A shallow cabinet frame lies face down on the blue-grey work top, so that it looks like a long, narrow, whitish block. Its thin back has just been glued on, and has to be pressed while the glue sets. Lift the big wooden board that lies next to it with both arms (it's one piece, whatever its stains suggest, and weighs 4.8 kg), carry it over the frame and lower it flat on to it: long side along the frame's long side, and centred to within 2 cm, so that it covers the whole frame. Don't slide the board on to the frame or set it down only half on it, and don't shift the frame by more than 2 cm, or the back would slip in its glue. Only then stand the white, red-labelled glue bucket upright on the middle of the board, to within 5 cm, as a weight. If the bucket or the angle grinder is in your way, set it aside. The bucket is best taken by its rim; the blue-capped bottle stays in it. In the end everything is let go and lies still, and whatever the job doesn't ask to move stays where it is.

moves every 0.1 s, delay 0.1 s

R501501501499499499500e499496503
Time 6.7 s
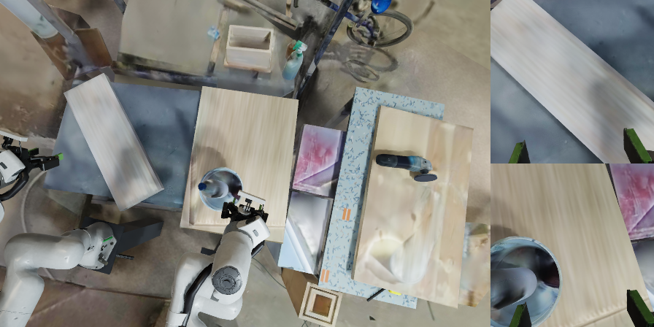C583 R503729243514587548597499474088e450690102 L324732287511587548598499479087e309690137

R502503504495496498500e498487513
R504506509489492496500e496473528
R505509515484487495500e495461545
R503514521481483495500e497457556
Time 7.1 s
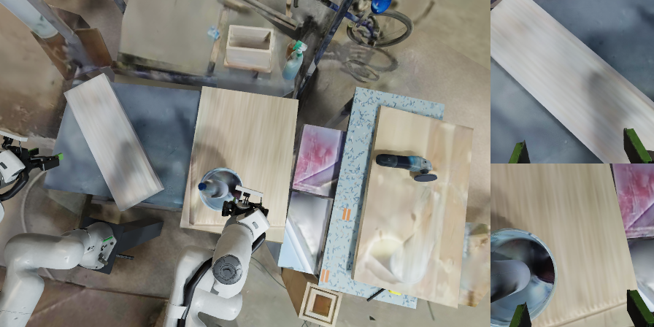C583 R503732245514591540598492484088e450684108 L324732287511587548598499479087e309690137

R500520525480480498500e501459564
R496525529480477501500e507463570
R494528530481476504500e512469572
R491530530483476506500e517477570
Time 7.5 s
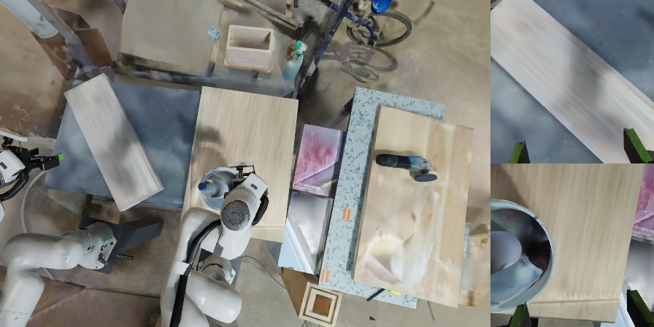C583 R502741256508598516598489518088e452668133 L324732287511587548598499479087e309690137

R488530527485477508500e520484563
R488527523489480510500e520491554
R490521517492485509500e516496540
R494511510496492505500e509499522
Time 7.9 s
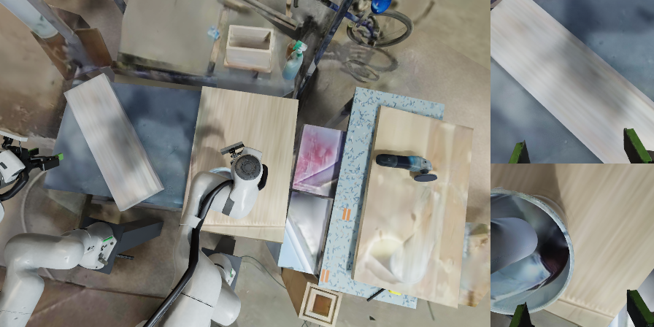C583 R497754266494600497587507548088e459662157 L324732287511587548598499479087e309690137

R497503504499497502500e503500508
hold
hold
hold
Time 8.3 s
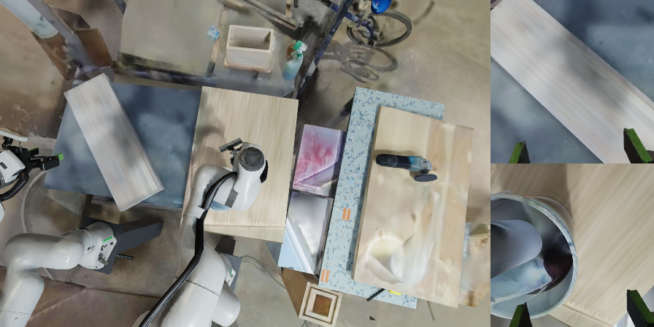C583 R496756268491599495585510552088e461662162 L324732287511587548598499479087e309690137

hold
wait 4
R498506501500500500460
R496511503499500500460
R494525504500500499460
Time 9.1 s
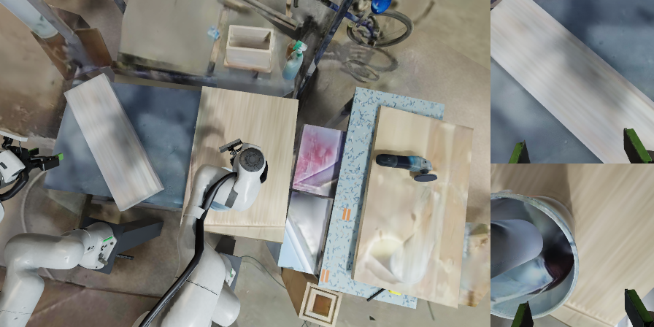C583 R496757267491599495584511553080e461662162 L324732287511587548598499479087e309690137

R495533505500500499469
R497542502500500499478
R498543501500500500487
R499541501
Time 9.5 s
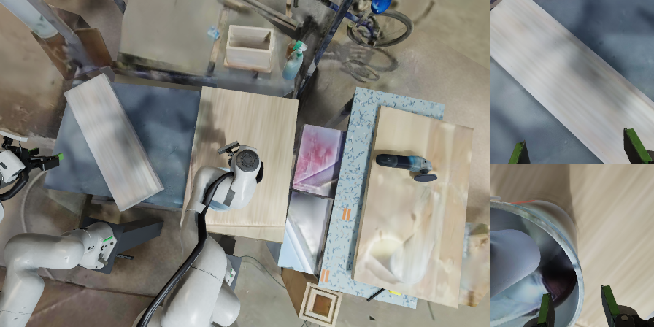C583 R494771268491599494584511553046e463662166 L324732287511587548598499479087e309690137

R498538501
R499527502500500499486
R499519502500500499486
R500507501500500500460
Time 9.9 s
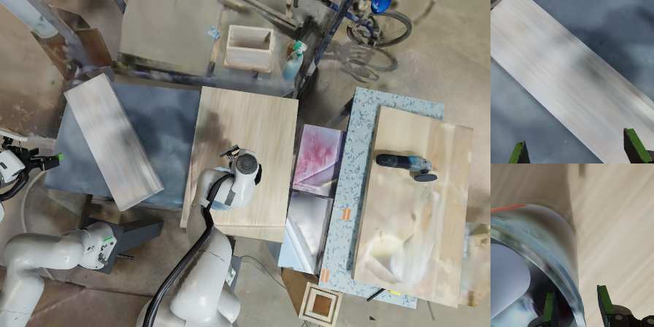C583 R493785268491599494584511553036e466662171 L324732287511587548598499479087e309690137

R500502501500500500469
R500500501500500500471
R500500501500500500479
R500500501500500500488
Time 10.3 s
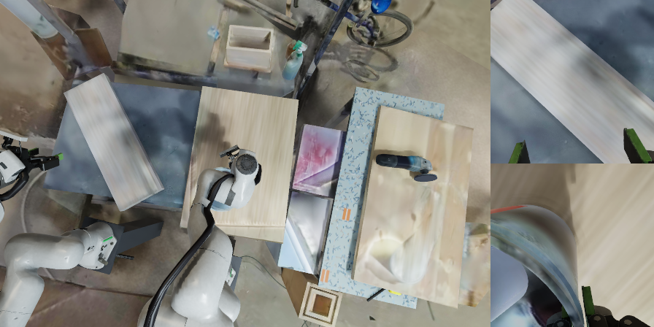C583 R493786268491599494584511553010e467662172 L324732287511587548598499479087e309690137

R500500501500500500493
R500500501500500500493
R500500501500500500493
R501494501 L503503501499499499500
R501489501 L507505502498499499500
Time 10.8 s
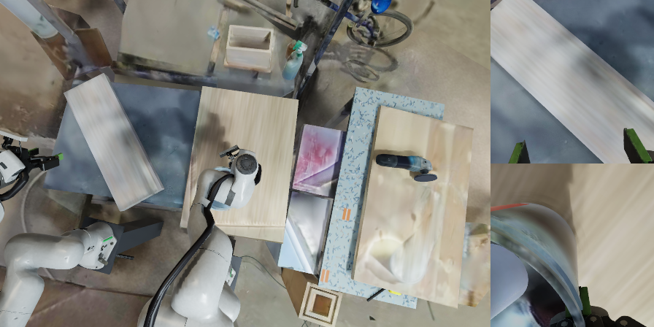C583 R493786268491599494584511553007e467662172 L324732287511587548598499480087e309689137

R508478501500502500493 L514511503495498498495
R513469499500504500493 L520514505493497498495
R526464496500508500493 L526519505491495497491
R534466494499512500493 L531522504490494497495
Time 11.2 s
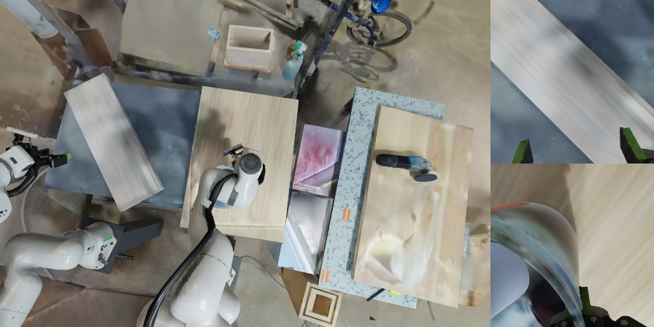C583 R498779268491599495587510549008e466662170 L330737288512590541599495484081e309684142

R548471492499518500493 L534526502489494498490
R556472490499522499493 L537527501489493499494
R561477487500525499493 L538526498489492501487
R562480485500527499493 L538526496489492502493
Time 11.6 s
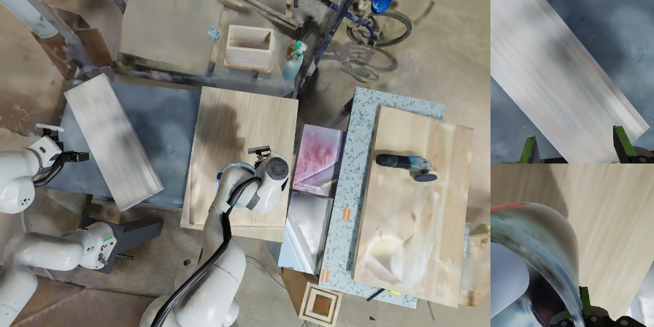C583 R519769264491600497597509522008e468662168 L344748288511596528599491495071e312675153

R560484484500528500493 L537525492489492502487
R560485483499528499493 L536525491490492503494
R558487481499527499493 L536525487491492505489
R557488480499527499493 L536525484492492506494
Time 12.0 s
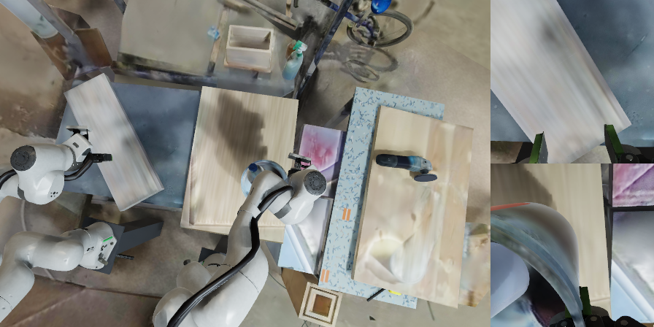C583 R545765257492600500598507480008e474662170 L359759285504599514600495507057e317668165

R556490478500528500493 L534526482493492507487
R556490478500528500493 L532526480494492508492
R555491476500527499493 L529526478495492509488
R554491474500527499493 L527526477496493509494
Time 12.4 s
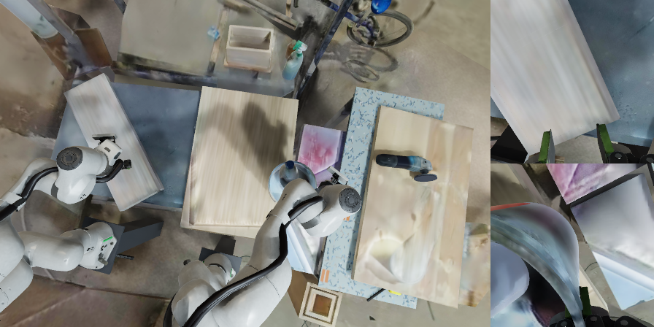C583 R569764247494600502581506442008e482664173 L373771276493600504598507519043e323665175

R552492472500528499493 L523528476497493510489
R553493471500528499493 L522529475498493510494
R552494470500527499493 L519531475500493510490
R551494468501527499493 L516532475501494510495
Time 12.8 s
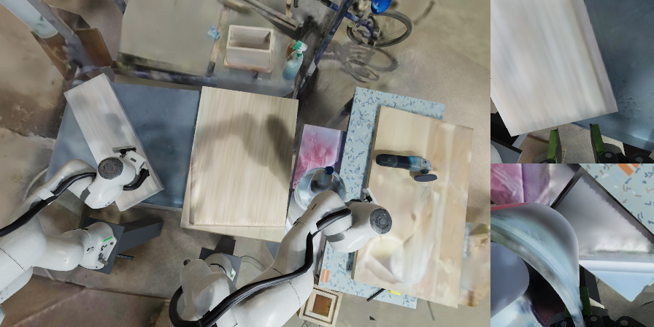C583 R591764234497600503551504414008e491667175 L383782265479598498594521528032e329663184

R549494465501528499493 L512535475502495510489
R548494464501528499493 L512536476503495509494
R547495463501528499493 L509538478504495509490
R546496462501528499493 L507539478504496508495
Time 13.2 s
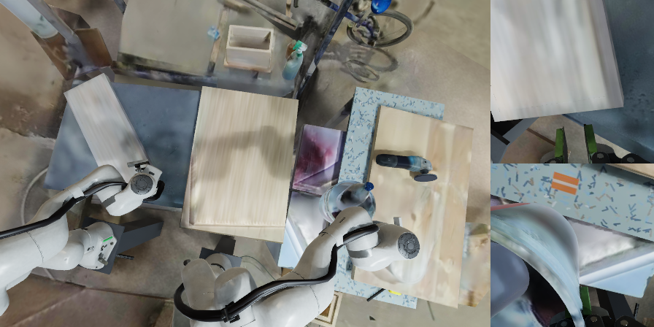C583 R612766217500600503511503401008e501671176 L387797254466594499587533536020e334663196

R545497458502527499493 L505538481504497507493
R544497457502527499493 L503536484504497506500
R542499454502528499493 L503529488504497505495
R541499452501528498493 L503525489503498504500
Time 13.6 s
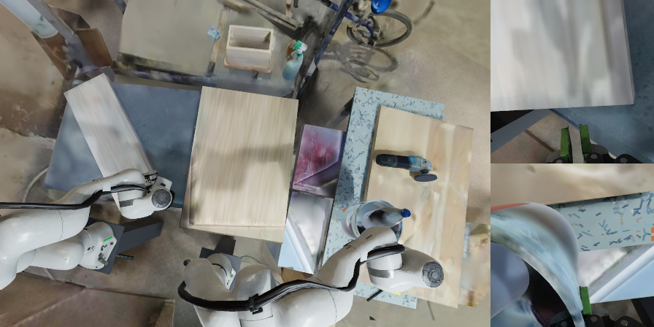C583 R630768198502600504470504405008e512677176 L388812246456590501582539542012e339666216

R537502449502527498493 L501516495503499503500
R535503447502526498493 L500512496
R530506448502523498493 L500505499
R527508451501521498493
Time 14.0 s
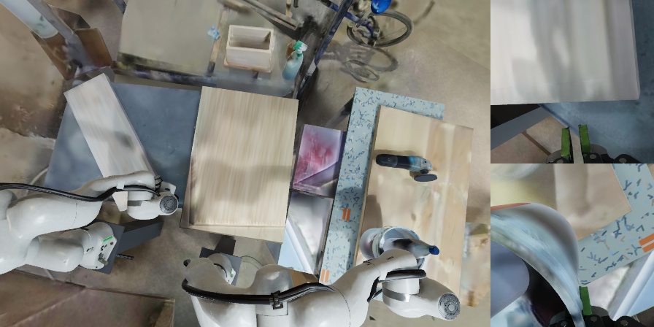C583 R644773175505600503435505424008e522684173 L389818243453588503580541544010e342670226

R519511462502515498493
R516512468501511498493
R510513482501506498493
R507512490501503499493
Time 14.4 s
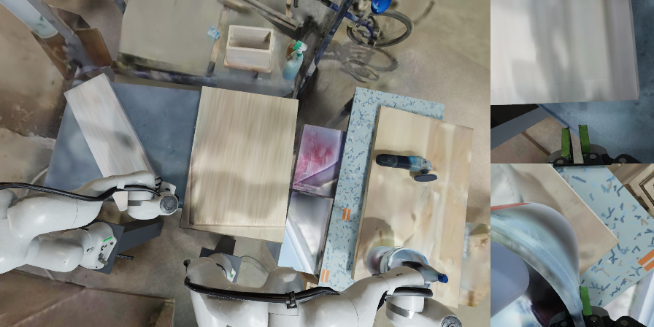C583 R650782158506600502421506439008e529690170 L389819243453588503580541544010e342670226

R505509499
R504506501
R505502501
R503503502
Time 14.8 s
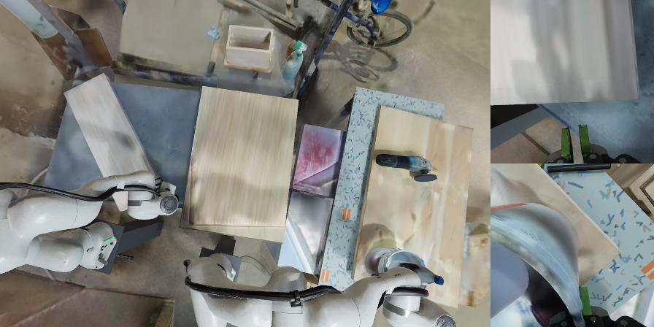C583 R651788157506600502420506440008e531693170 L389819243453588503580541544010e342670226

R502503502
R502502502
R502501501
R502501501
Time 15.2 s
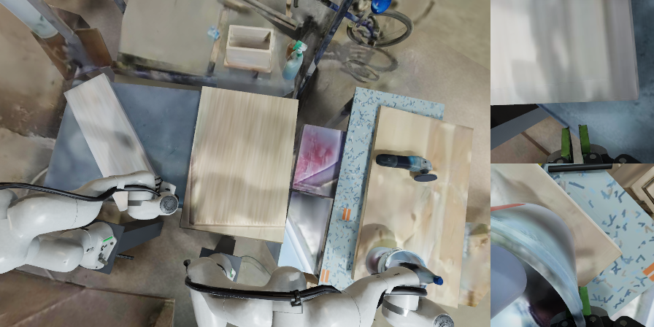C583 R651789157506600502420506440007e531693170 L389819243453588503580541544010e342670226

R502501501
R502501501
R502501501
R502501501
R502501501
R501501501
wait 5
R501503501500500499539 L500506504
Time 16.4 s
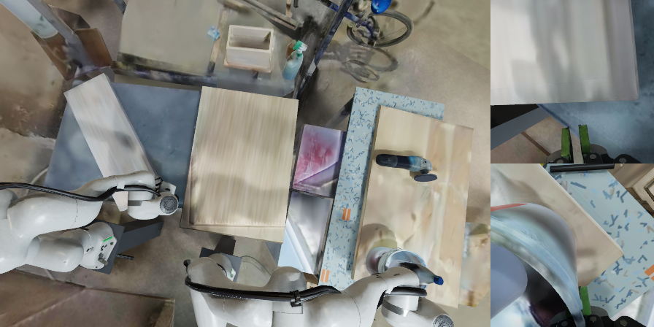C583 R651789157507600503420507440007e531693169 L389819243453588503580541544010e342670227

R501506501500500499539 L500512508
R500506500500499500536 L498517509
R497502499500500502528 L495517509
R498492499500500501519 L494510508
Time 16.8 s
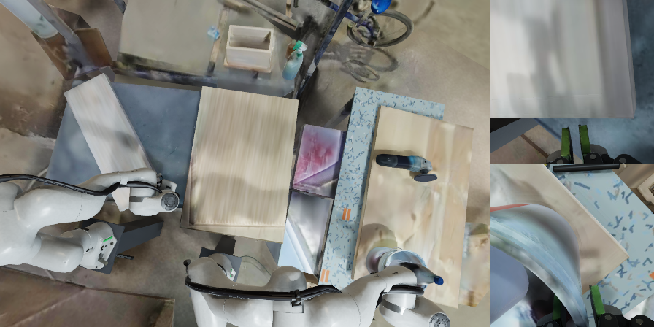C583 R652791157508600503420509440031e531694170 L388823246453588503580541544010e343672231

R496488499499500501510 L494504506
R495478499 L495501504
R493471498 L495500504
R494467498 L495500505
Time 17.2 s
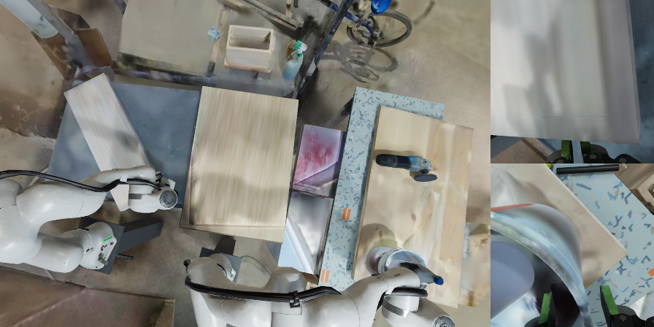C583 R652785157509600503421509440046e530692169 L386825248453588504580541544010e343673233

R494469497 L494500506
R495478498 L493500507
R495484499 L494500505
R496493499 L496500504
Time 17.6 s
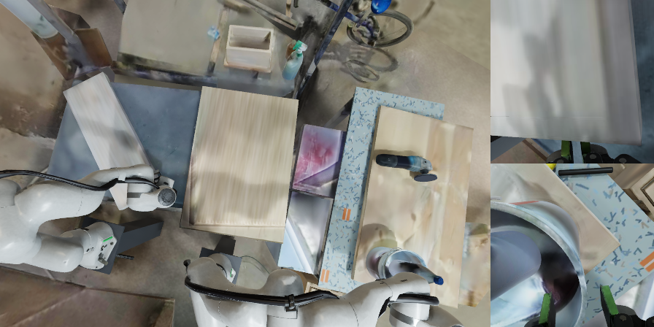C583 R652774157509600503421509440046e528689169 L385825250453588503580540544010e343673233

R496497498 L498500502
R496499498 L498500502
R496499498 L498500502
R496499498 L498500502
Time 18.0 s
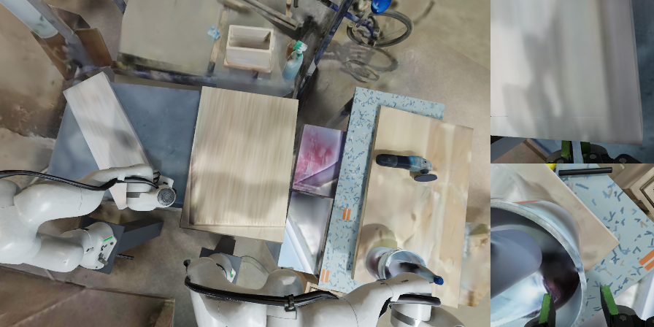C583 R651773157509600503421509440046e527689169 L384825250453588503580540544010e342673232

R498499499 L499500502
R498499500 L499500501
hold
hold
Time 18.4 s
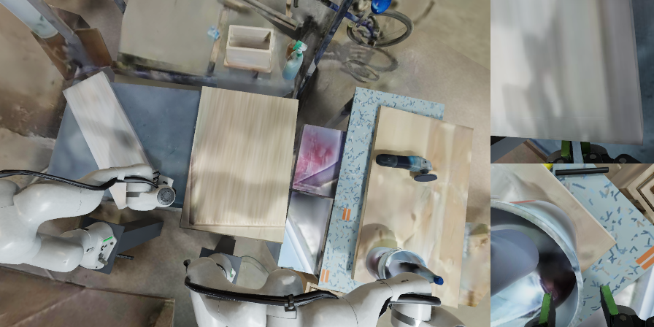C583 R651773157508600502420508440046e527689169 L384825251453588503580541544010e342673232

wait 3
R499494500 L503494494
R499487500 L506488489
R492477502501499501500 L507476491
R486472503502498501500 L505470498
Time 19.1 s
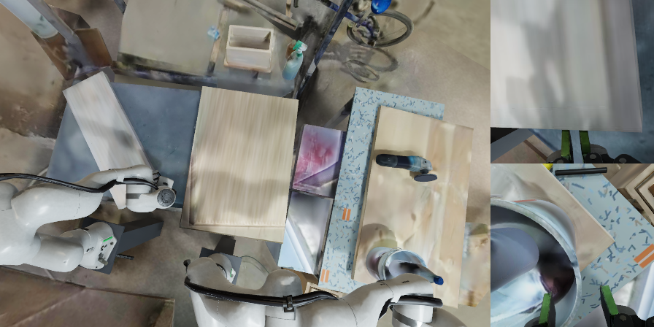C583 R650770157508600502420508440046e525687168 L385822249453588504580541544010e341671229

R468476507508493501505 L507468508499501493500
R454483511514488501505 L511470511499503486500
R443495514520485501510 L512474515499504481510
R444501514522483500505 L513477516499505481510
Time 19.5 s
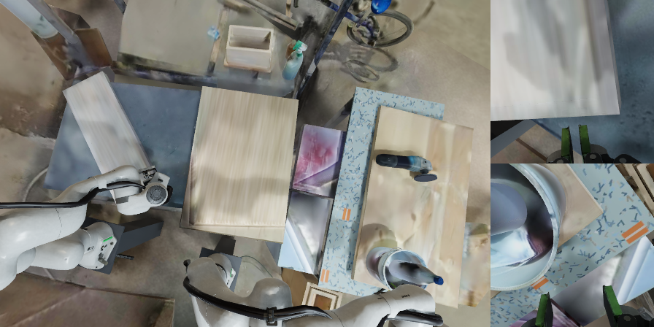C583 R636760160504598517428515432051e515678165 L388809254465593505586530541012e337665211

R444511515524482498509 L518483520499506480512
R447513514524483497505 L519485523499506479505
R447515514523484496508 L520488524499505479509
R448516514523484496505 L520489525499505479505
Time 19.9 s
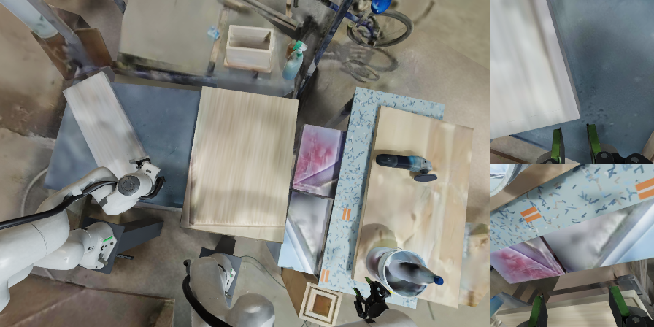C583 R612764166497587549447540425061e503670159 L395802264493599507594504534026e333663197

R449519515524485495508 L521491527499505479509
R449521514524485494505 L522493527500505479505
R449524514524486493508 L523494527500505479508
R449526514524486493505 L524494528501505479505
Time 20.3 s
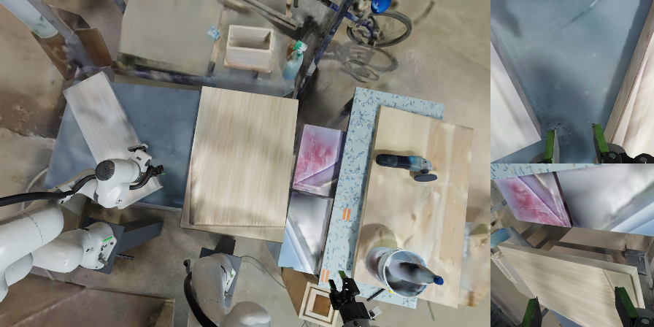C583 R589772172488567574468567434071e500668155 L402798276522597507594477527036e331663202

R450532513525487493508 L523495529501506478510
R451535513525488493505 L521497528502505479505
R473522508514494496500 L516498517501503486505
R475524508512494496505 L516498519502503486505
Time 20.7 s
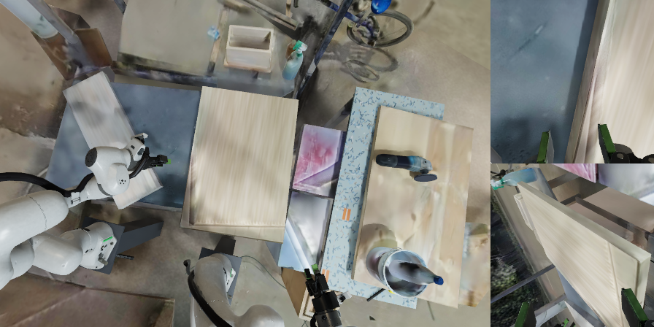C583 R568785177478540589484588456080e508673152 L409796288548588507586452520046e333664212

R467529511516491494505 L518497523502504483505
R454551513520490496505 L520497530503504478510
R461560510516492497500 L518500530503504478505
R476550511510493497500 L517499525504504479509
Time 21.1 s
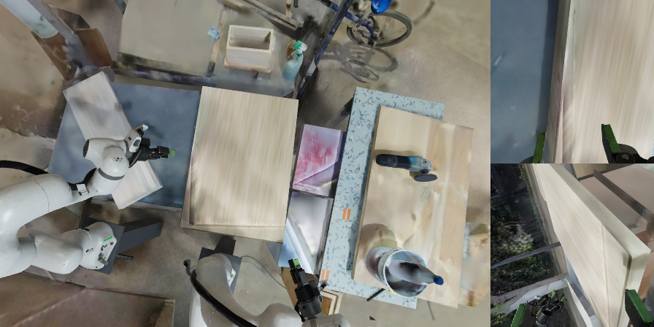C583 R552801182469521593493597476086e521683149 L415795298568573507572432513054e334667222

R482547509506494498500 L516498524505504479505
R489543505502497499500 L513499522505504480508
R494538503501498499500 L512500521505503480505
R501525502 L509500516504503482509
